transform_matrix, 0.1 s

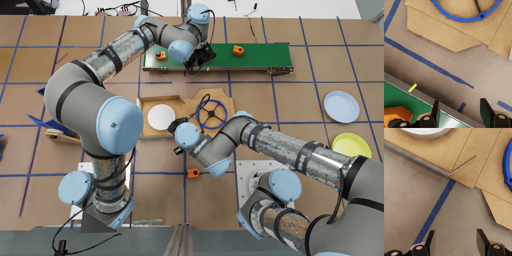R 181 -36 94, 14 -7 -99, 52 -84 13, 52. L 550 -63 151, 0 0 -100, -52 85 0, 52. Camera -30 -29 987, 31 -1 -95, -1 -100 1
right matrix: 0.843 0.520 0.136 0.181 0.532 -0.844 -0.069 -0.036 0.079 0.130 -0.988 0.094; gripper: 0.052
left matrix: -0.853 -0.522 -0.001 0.550 -0.522 0.853 -0.003 -0.063 0.002 -0.002 -1.000 0.151; gripper: 0.052

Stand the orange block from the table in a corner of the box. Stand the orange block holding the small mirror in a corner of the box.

right matrix: 0.994 0.057 0.091 0.146 0.064 -0.995 -0.079 -0.037 0.086 0.085 -0.993 0.092
left matrix: -0.999 -0.048 -0.002 0.597 -0.048 0.999 -0.002 -0.094 0.002 -0.002 -1.000 0.162
